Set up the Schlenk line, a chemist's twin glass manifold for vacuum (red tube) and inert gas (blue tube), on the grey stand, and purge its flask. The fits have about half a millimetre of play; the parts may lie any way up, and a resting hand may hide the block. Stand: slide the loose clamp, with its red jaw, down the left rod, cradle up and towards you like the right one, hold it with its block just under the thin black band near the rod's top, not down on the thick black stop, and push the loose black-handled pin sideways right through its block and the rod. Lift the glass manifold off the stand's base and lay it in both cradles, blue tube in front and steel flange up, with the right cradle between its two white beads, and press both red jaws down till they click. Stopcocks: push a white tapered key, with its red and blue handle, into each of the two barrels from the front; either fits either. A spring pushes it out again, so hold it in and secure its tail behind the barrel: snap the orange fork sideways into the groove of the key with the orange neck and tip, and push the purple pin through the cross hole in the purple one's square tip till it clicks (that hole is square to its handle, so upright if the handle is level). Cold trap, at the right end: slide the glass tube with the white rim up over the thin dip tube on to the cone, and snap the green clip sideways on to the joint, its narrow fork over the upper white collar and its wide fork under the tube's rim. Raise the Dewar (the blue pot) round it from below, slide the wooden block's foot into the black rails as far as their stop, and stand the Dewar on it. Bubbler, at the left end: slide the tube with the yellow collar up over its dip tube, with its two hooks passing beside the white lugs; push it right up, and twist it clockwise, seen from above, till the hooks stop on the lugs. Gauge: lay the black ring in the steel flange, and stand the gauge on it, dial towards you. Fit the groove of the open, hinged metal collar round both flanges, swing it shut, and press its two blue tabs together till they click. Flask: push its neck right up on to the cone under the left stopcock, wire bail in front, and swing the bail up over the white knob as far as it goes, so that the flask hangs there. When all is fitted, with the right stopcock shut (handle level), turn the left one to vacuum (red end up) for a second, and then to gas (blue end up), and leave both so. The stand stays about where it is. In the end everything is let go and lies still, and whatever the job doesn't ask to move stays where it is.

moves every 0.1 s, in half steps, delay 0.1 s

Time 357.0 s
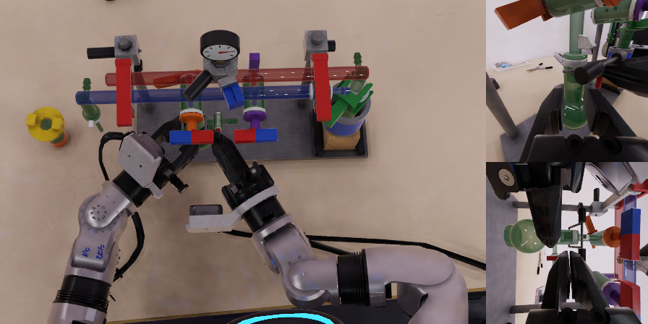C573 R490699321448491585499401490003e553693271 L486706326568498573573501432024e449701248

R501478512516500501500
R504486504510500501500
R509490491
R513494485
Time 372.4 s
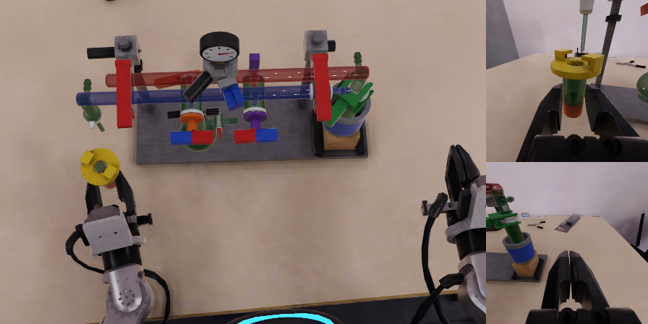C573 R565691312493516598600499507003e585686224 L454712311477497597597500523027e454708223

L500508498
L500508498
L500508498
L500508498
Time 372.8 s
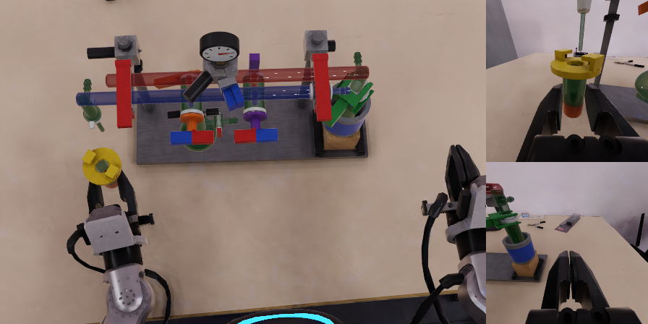C573 R565691312493516598600499507003e585686224 L454713312477498597597501523027e454708223

L500506498
L500506498
L500506498
hold
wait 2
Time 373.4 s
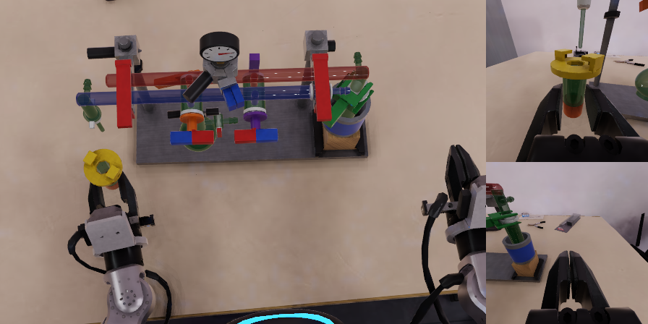C573 R565691312493516598600499507003e585686224 L454713311477498597597500523027e455708224

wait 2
L498500522
L498502546
L497502560
L493506560
L493488540
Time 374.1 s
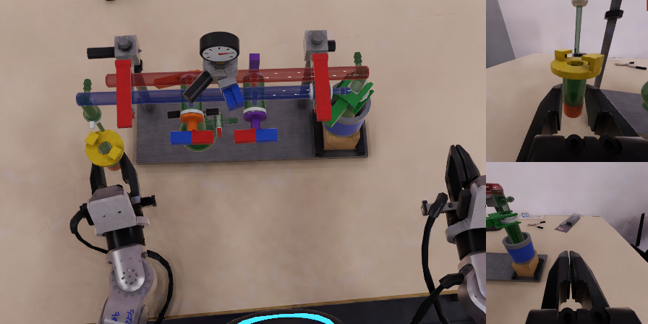C573 R565691312493516598600499507003e585686224 L454713319477497597597500523027e455709230

L494470520
L498454506
L498442504
L498442502
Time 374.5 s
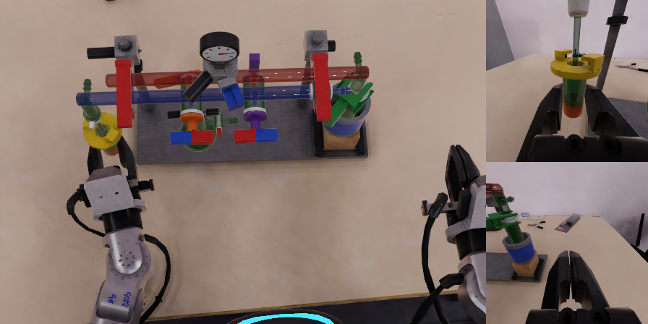C573 R565691312493516598600499507003e585686224 L454709323477499597597501523027e454708234

L498442502
L498460502
L498476502
L498490502
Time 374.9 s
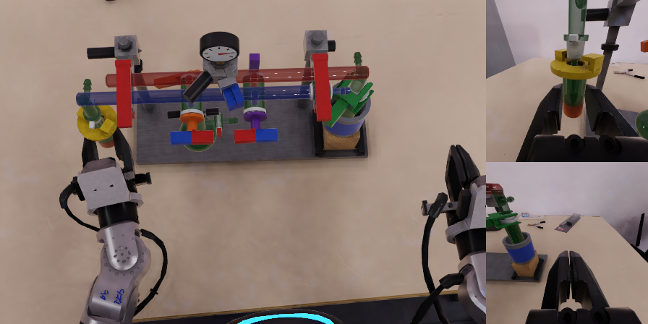C573 R565691312493516598600499507003e585686224 L454701323477499597597500523027e452707235

L496490502
L496490502
L496490502
L498492502
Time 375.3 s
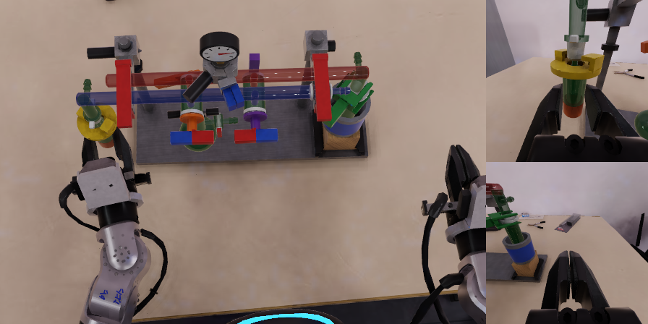C573 R565691312493516598600499507003e585686224 L454701323477500597597500523027e452707235

L498494502
hold
hold
hold
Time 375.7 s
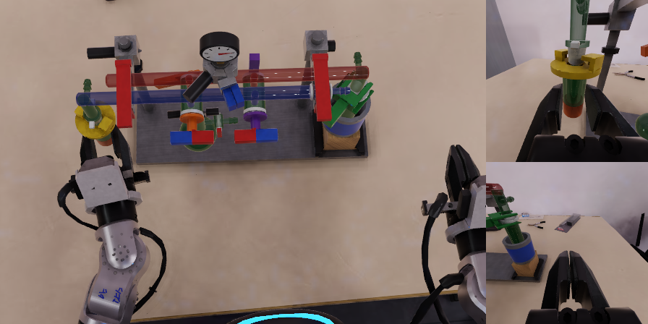C573 R565691312493516598600499507003e585686224 L454700323477499597597500523027e452707236

hold
L500494500
L500488500
L502486500
L500486500
L500486498
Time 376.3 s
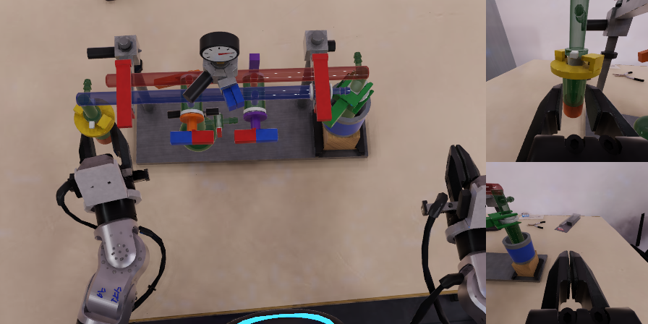C573 R565691312493516598600499507003e585686224 L454698323477499597597500523027e452706236

L500484498
L500490500
L500494500
L500496500
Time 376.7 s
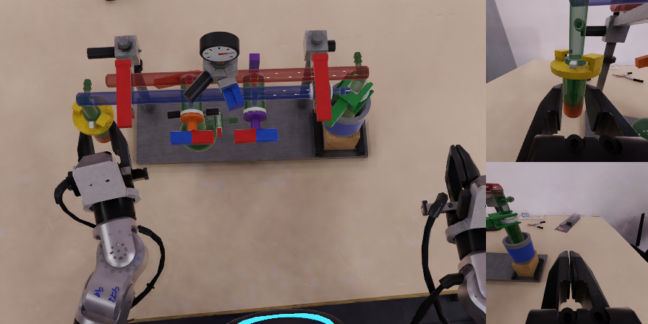C573 R565691312493516598600499507003e585686224 L454697323477499597597500523027e450706236

hold
hold
L500496500
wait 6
L502498500500518502490
L502496500502534502490
L504498500502544500490
L504498502502544496490
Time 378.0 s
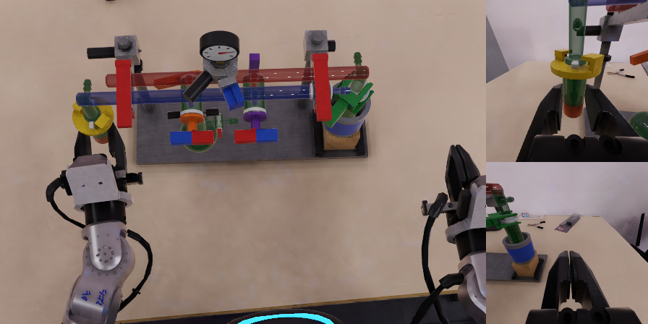C573 R565691312493516598600499507003e585686224 L454696323489500599599502511027e447704235

L504498502500546496490
L504498500500546498490
L502498500500546498490
L502498498500546496490
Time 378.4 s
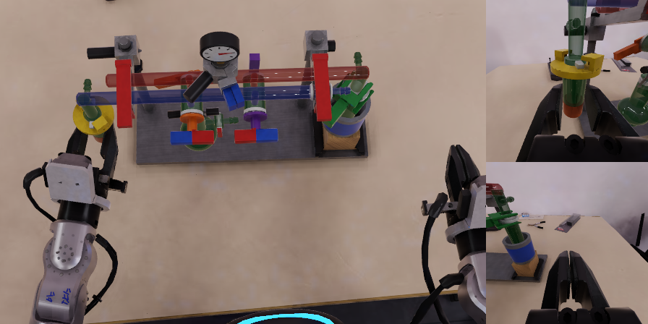C573 R565691312493516598600499507003e585686224 L455697323520500598598503480027e442699234

L502498498500546496490
L502498498500546496490
L502500498500546498490
L500500498500546498490
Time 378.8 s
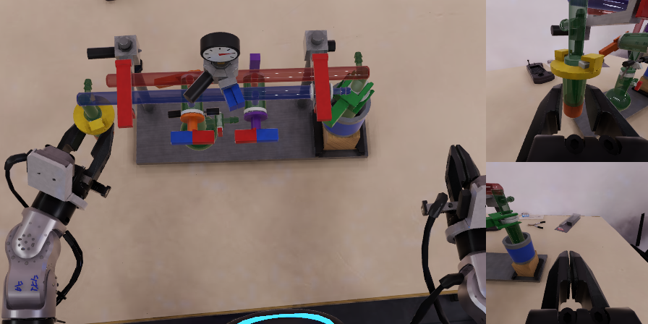C573 R565691312493516598600499507003e585686224 L455697323544500590590502457027e439696237

L500500496500546498490
L502500496500548496490
L502500494500548496490
L500502494500546498490
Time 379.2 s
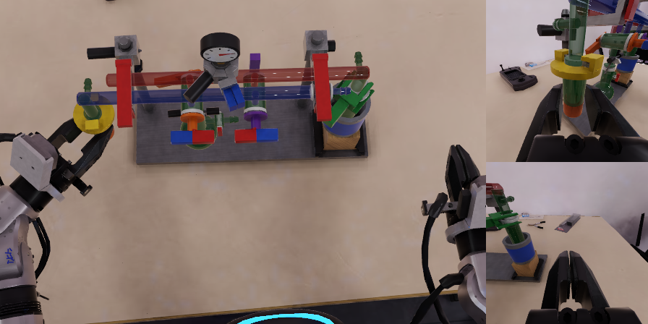C573 R565691312493516598600499507003e585686224 L456696323568500574574501432027e440693246

L500504496498528498490
L498504496498514498490
L498502494
hold
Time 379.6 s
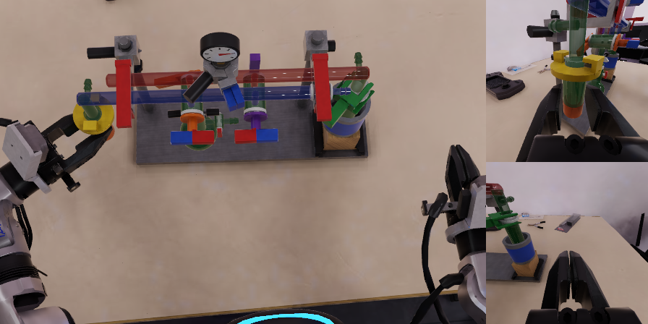C573 R565691312493516598600499507003e585686224 L456696323578499562562501422027e442689255

hold
hold
L500500498498500498514
L500500500500500500512
L500500502500498500510
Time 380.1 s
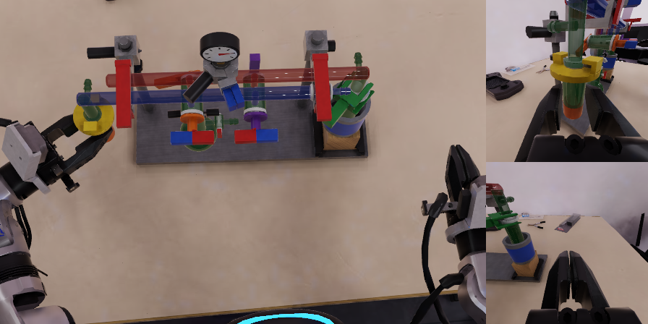C573 R565691312493516598600499507003e585686224 L457695322580498561561502420037e442689255

L496506504
L496506504
L496506504
L496506504
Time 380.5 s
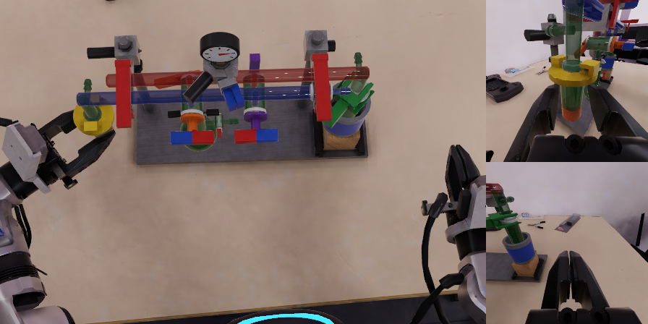C573 R565691312493516598600499507003e585686224 L457695322580498561561502420038e442689255

L498506502
L498506502
L500504500
hold
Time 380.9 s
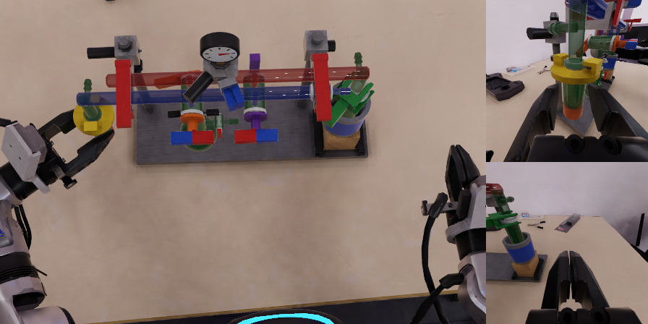C573 R565691312493516598600499507003e585686224 L456696323579499562562501421038e442689255

hold
hold
hold
L487500489500500500525
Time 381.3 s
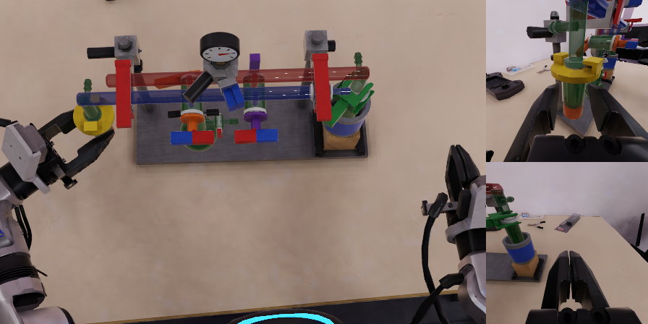C573 R565691312493516598600500507003e585686224 L456696323579499562562501421038e442689254

L472502480500500500525
L456498468500500500513
L445494461
L459474461508476495500
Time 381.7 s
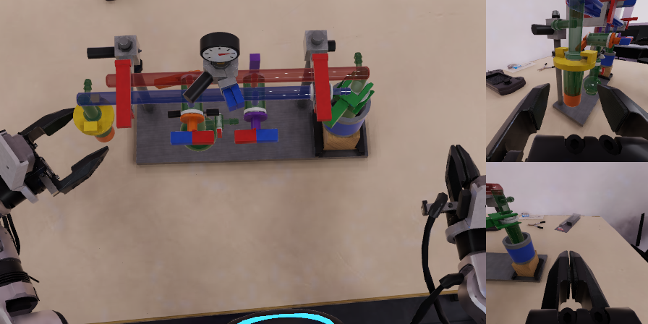C573 R565691312493516598600500507003e585686224 L450697318579500562562501421063e439689249

L475454462515456491500
L515432467523450490500
L536416481529450490500
L558428481529446492500
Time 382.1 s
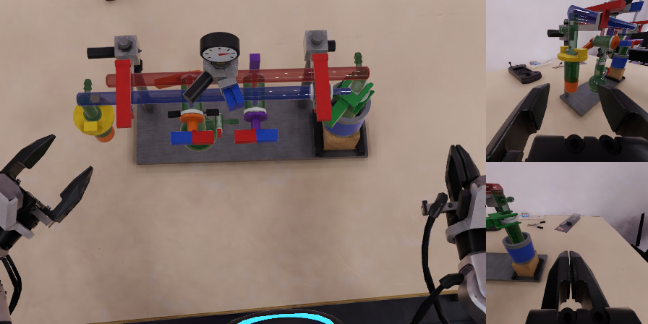C573 R565691312493516598600500507003e585686224 L448695311560496580580501440063e436693233

L574440478529442492500
L594458475525442494500
L606470476522444496500
L608488479516452499500
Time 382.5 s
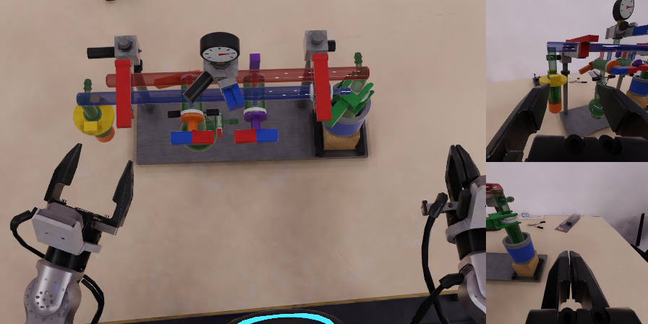C573 R565691312493516598600500507003e585686224 L461687308528481594596501472063e442699221

L606498480514458501500
L590504483510468503500
L576508484508476503500
L555508486504484502500
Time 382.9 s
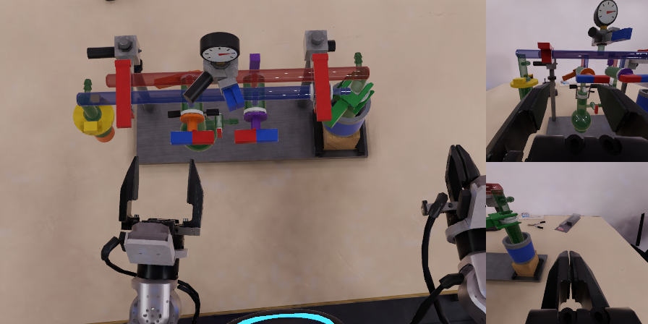C573 R565691312493516598600500507003e585686224 L480686306502473596600501498063e456709223

L543510491502490502500
L527508494
L514506495
L506502494
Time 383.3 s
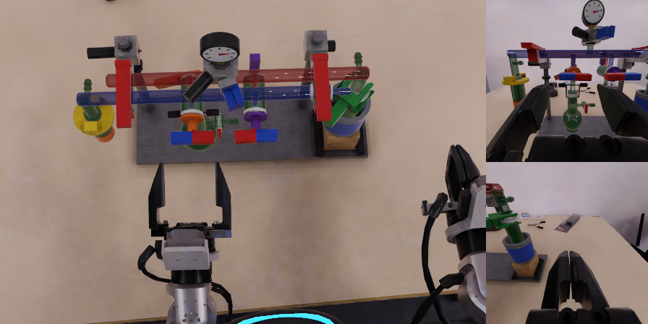C573 R565691312493516598600500507003e585686224 L484687305498472596600502503063e460711225

L504502496
L504502496
L504500496
L504500496
hold
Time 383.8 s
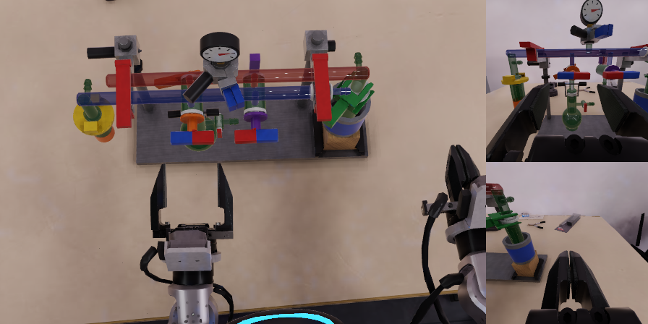C573 R565691312493516598600500507003e585686224 L485687305498472596600503503063e461711225

hold
hold
hold
L499496516
L500494528
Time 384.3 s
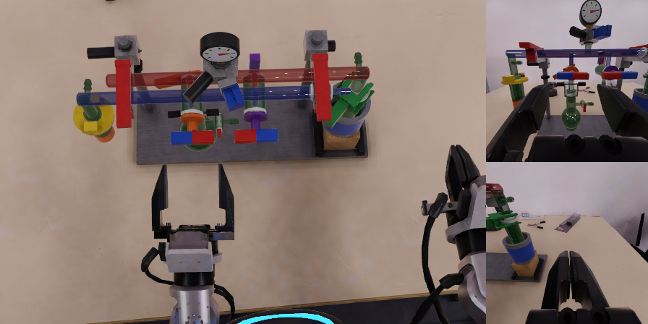C573 R565691312493516598600500507003e585686224 L485687305498472596600502502063e461711225

L497496532
L498502528
L498500524
L498498522
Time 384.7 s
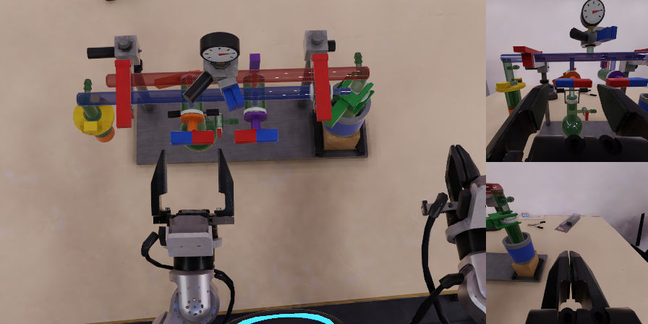C573 R565691312493516598600500507003e585686224 L485685309498471596600503503063e462711229

L498498520
L499502514
L499500514
L499498516
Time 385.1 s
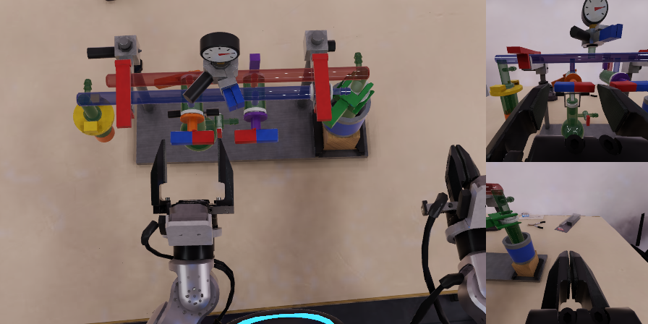C573 R565691312493516598600500507003e585686224 L485685312498471596600503503063e462711232

L499498514
L499500510
L500502506
hold
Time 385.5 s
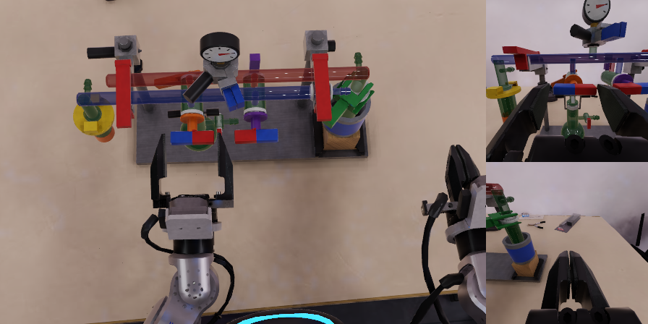C573 R565691312493516598600500507003e585686224 L485684314498471596600503503063e463711233

hold
hold
L500498502500500500460
L500498500500500500460
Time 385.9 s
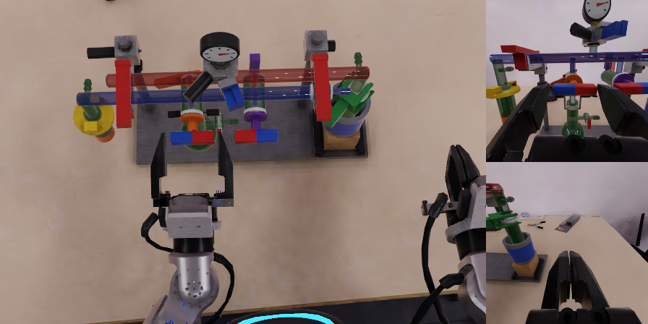C573 R565691312493516598600500507003e585686224 L485685314498472596600503503052e463711234

L498500500500498500460
L498500500500498500460
L500500500500500500460
hold
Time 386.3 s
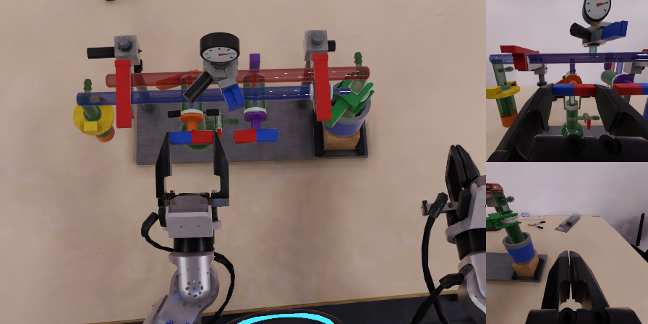C573 R565691312493516598600500507003e585686224 L485685314498472596600503503052e463711234

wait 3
L500500500497500484490
L498500500493500467490
L498502500488502451490
L496504500485504443490
L496506502481508434490
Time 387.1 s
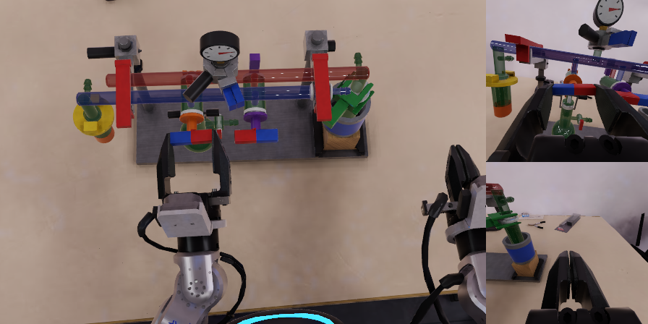C573 R565691312493516598600500507003e585686224 L485684314491478597597477504052e468712233

Re500500500 L498504502487506457490e522502500
L498504502486506455490
Re500500500 L500502500490504471490e506500504
L500504500486510455490
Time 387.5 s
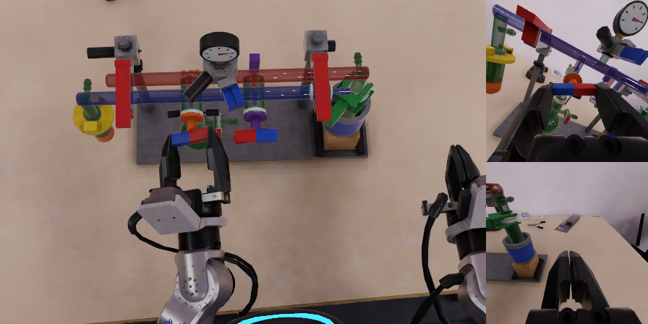C573 R565691312493516598600500507003e585686224 L485685314490489599587451503052e472712234

Re500500500 L500504500490508469490e502500504
Re500500500 L500504500494504479490e494500504
L500504500492508469490
Re500500500 L500502500492506471490e500500504
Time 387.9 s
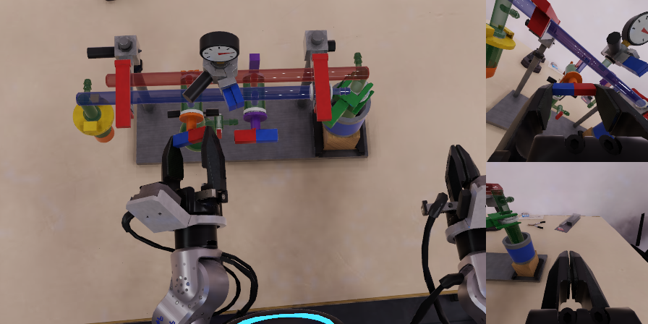C573 R565691312493516598600500507003e585686224 L485685314493495600579439503052e473712234

L500504500488512453490
Re500500500 L500502500493510467490e498500504
L500504500490514451490
L502502500489518443490
